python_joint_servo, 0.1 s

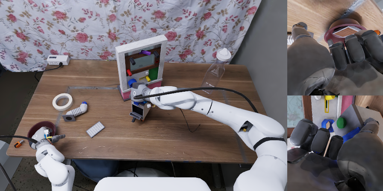R joints 6 -44 -74 -115 -68 18 42, 562 9 179, 58 -30 -76, -47 -88 -1, 70, tips -49 -129 235, -47 -216 236, -13 -144 135, 8 -147 132, 29 -154 129. L joints 85 1 -14 -134 75 43 -34, 380 448 78, 27 -11 -96, 31 95 -2, 63, tips -67 130 226, -68 206 226, -25 147 126, -5 153 128, 13 161 121. Camera -9 17 968, 59 -1 -81, 1 -100 2
right.servo_j([0.107, -0.770, -1.299, -2.006, -1.181, 0.317, 0.730])
right.gripper.move(0.070)
right.move_thumb(-0.049, -0.129, 0.235)
right.move_index(-0.047, -0.216, 0.236)
right.move_middle(-0.013, -0.144, 0.135)
right.move_ring(0.008, -0.147, 0.132)
right.move_little(0.029, -0.154, 0.129)
left.servo_j([1.487, 0.011, -0.246, -2.335, 1.313, 0.749, -0.596])
left.gripper.move(0.063)
left.move_thumb(-0.067, 0.130, 0.226)
left.move_index(-0.068, 0.206, 0.226)
left.move_middle(-0.025, 0.147, 0.126)
left.move_ring(-0.005, 0.153, 0.128)
left.move_little(0.013, 0.161, 0.121)

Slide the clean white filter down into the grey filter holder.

right.gripper.move(0.027)
right.move_middle(-0.013, -0.144, 0.134)
left.servo_j([1.535, 0.027, -0.231, -2.349, 1.251, 0.663, -0.553])
left.gripper.move(0.065)
left.move_index(-0.068, 0.205, 0.226)
